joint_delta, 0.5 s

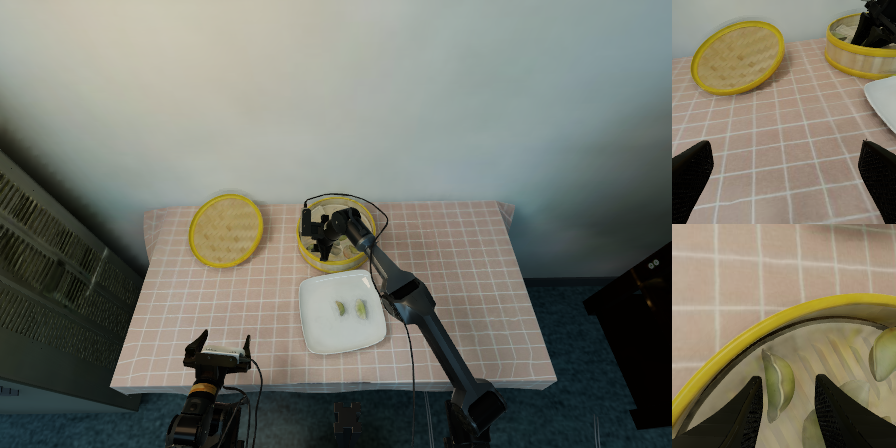R joints 32 157 -152 17 66 -63, 490 75 48, 20 44 -88, 98 -3 21, 34. L joints -5 -1 1 1 25 3, 171 283 139, 92 -5 -38, -10 -99 -11, 99. Camera -90 0 1005, 57 1 -82, -2 -100 -2

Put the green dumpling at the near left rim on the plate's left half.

R506492521493494505487
